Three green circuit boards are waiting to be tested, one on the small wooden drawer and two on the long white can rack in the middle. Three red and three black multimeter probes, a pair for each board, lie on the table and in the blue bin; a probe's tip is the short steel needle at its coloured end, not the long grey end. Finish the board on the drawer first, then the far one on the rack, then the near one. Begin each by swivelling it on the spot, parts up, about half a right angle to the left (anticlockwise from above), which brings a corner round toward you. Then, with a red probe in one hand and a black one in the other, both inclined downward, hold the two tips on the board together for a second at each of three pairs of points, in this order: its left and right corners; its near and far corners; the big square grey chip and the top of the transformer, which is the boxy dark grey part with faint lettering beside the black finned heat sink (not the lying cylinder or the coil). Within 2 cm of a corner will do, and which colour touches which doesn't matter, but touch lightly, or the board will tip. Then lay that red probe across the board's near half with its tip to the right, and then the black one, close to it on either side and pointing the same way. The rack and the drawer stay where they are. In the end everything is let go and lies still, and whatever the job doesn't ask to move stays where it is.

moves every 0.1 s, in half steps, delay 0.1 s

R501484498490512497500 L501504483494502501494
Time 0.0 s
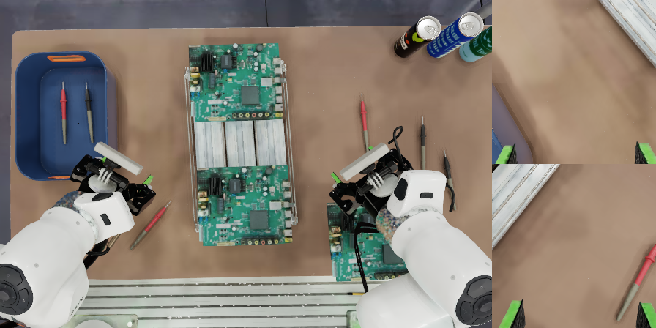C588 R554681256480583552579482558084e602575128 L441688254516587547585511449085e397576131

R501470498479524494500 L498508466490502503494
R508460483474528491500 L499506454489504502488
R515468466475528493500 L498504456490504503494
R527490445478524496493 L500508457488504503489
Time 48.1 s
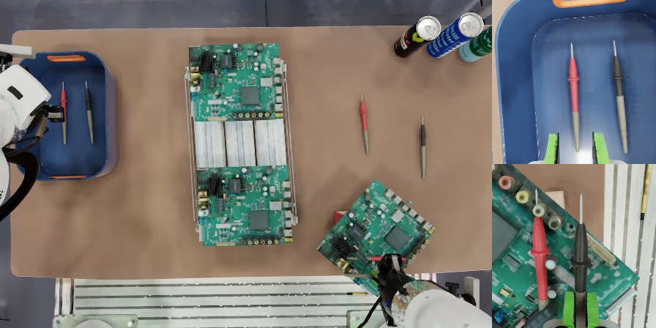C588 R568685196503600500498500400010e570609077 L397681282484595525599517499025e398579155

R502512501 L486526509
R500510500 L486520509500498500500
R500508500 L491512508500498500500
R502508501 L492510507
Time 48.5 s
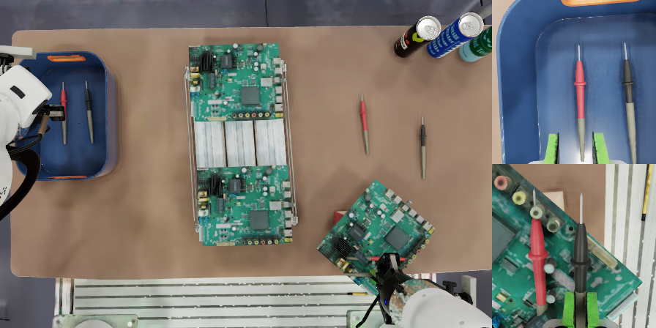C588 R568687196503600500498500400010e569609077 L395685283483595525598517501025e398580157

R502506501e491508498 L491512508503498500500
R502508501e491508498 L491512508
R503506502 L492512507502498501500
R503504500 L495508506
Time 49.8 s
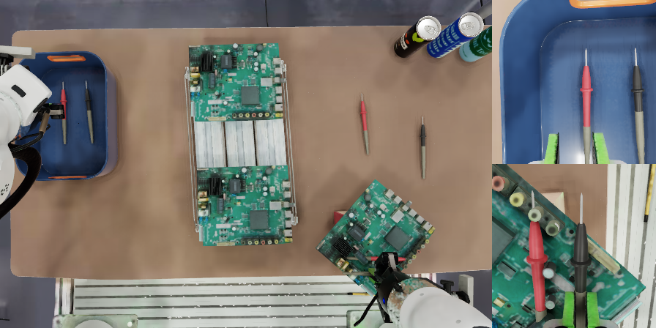C588 R568688196503600500499500400010e568610076 L393688285482595525598518503025e398580159

R500500500500500500509
R500498500500500500509
hold
hold
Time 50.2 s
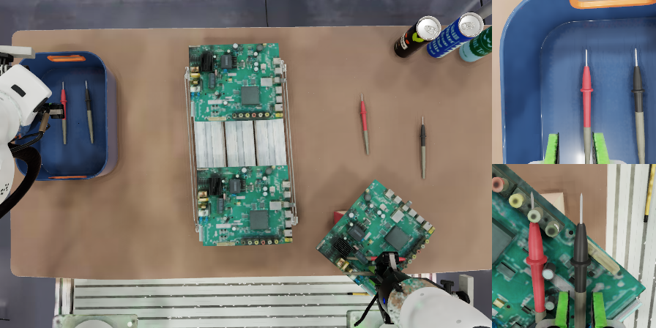C588 R568688196503600500499500400019e569610076 L393688285482595525598518503025e398580159

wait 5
R499458502
R498414506500496500500
R483416525500488500500
R473456542497480500500
R465500559497474500500
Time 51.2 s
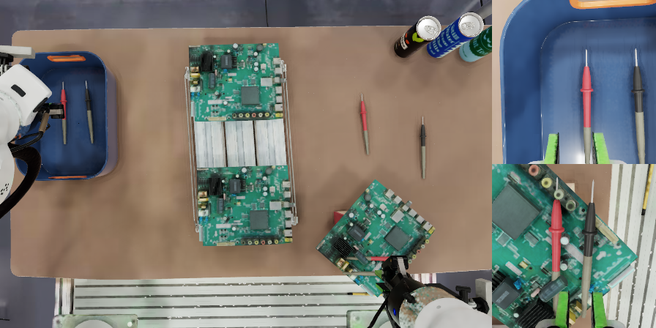C588 R565675200503600501507501400019e568606080 L393688285482595525598518503025e398580159

R463502565499474502500
R460502563500474500506
R460504563501472498506
R460504565500472500507
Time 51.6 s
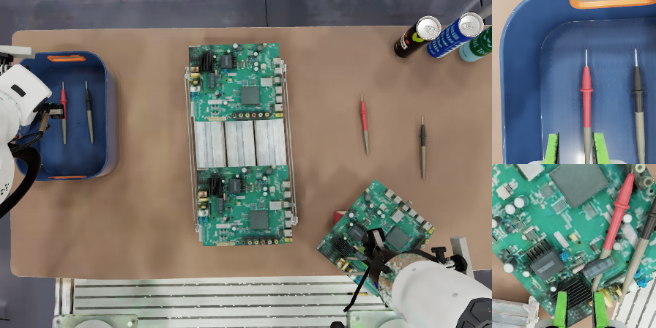C588 R557675212502600501527501404026e568595093 L393688285482595525598518503025e398580159

R462506564499474502500
R460504563497474500500
R460504563500472500500
R458504561500472500500e520462583
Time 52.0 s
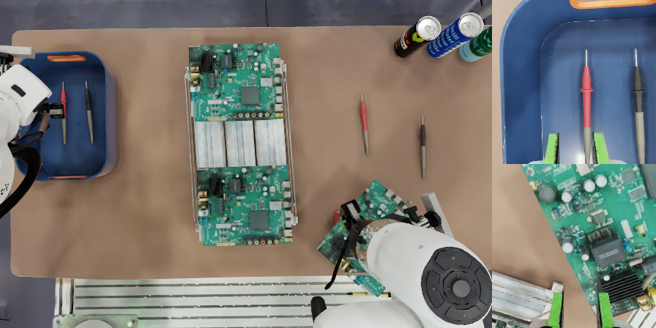C588 R549675225502600501545500411028e570587108 L393688285482595525598518503025e398580159

R460506563500474500500e526464585
R460506563499474502506
R459504564499472502506
R460504563500472500507
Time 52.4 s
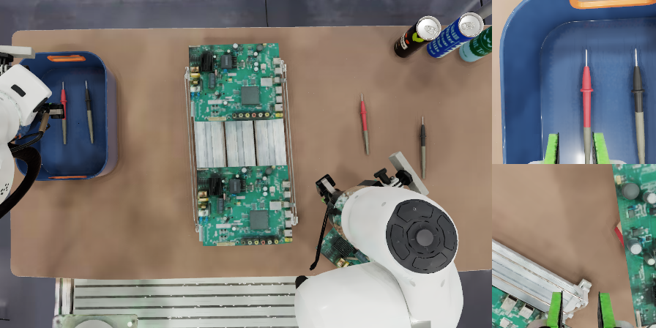C588 R541676237501600501562500422034e575581125 L393688285482595525598518503025e398580159

R457504563500472500500
R457504563500474500500
R457504563499474502500
R462502554497476500500
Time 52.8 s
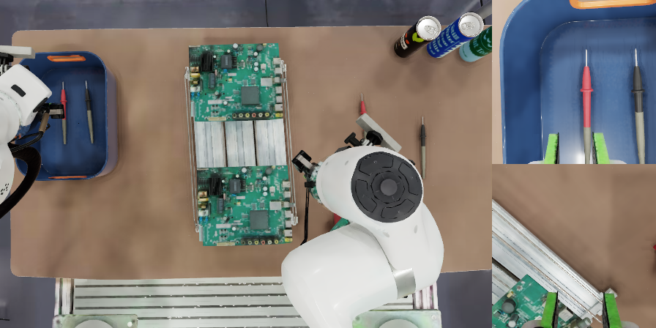C588 R533676249502600501577500436036e585579145 L393688285482595525598518503025e398580159

R473500539499484502500
R471502545500482503500
R462500554502476501507
R450498555500474500507
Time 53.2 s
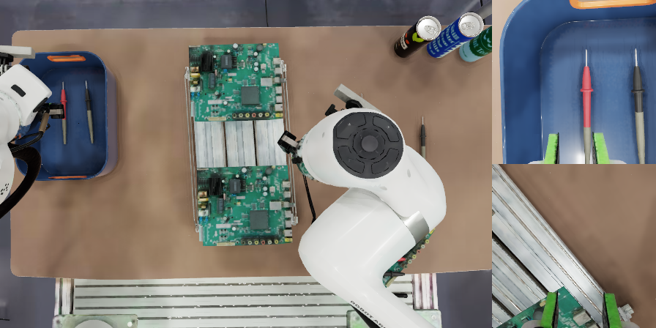C588 R527677258500600502586501448038e603583169 L393688285482595525598518503025e398580159

R460500563497474500507
R462502564497472500500
R458500559498472499500
R456500557500474500500
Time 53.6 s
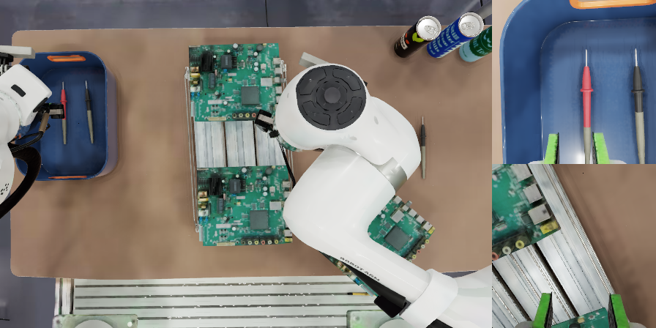C588 R519677270500600501594500466045e602593185 L393688285482595525598518503025e398580159

R458500561499474502500
R460500563499472502500
R461500558497474500506
R465500546498480499506
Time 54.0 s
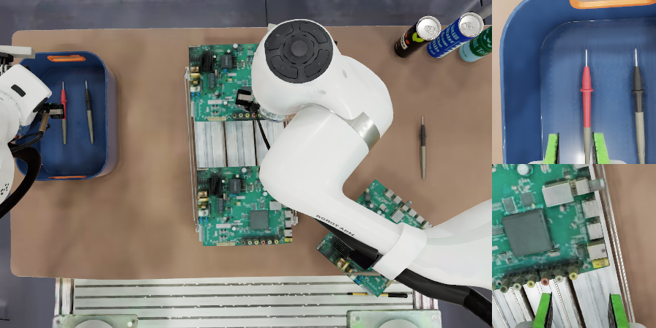C588 R511678282500600501599500485047e595603195 L393688285482595525598518503025e398580159

R472500537498484499505
R484500521499490502500
R487500518499492502500
R488500519499490502500
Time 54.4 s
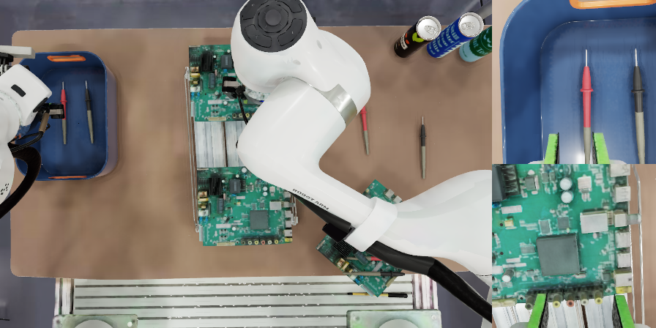C588 R508678288501600500600499493052e588611200 L393688285482595525598518503025e398580159

R483500519499492502500
R485504516499494502500
R489502514500494500500
R490500513500494500500
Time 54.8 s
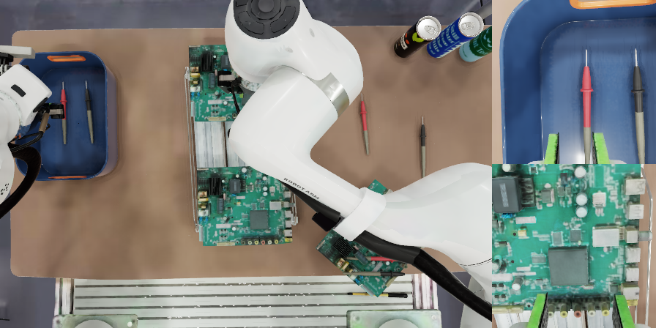C588 R506678291501600500600499498052e584615202 L393688285482595525598518503025e398580159

R488502513499494502500
R490502513499492502500
R496502509
R495502504
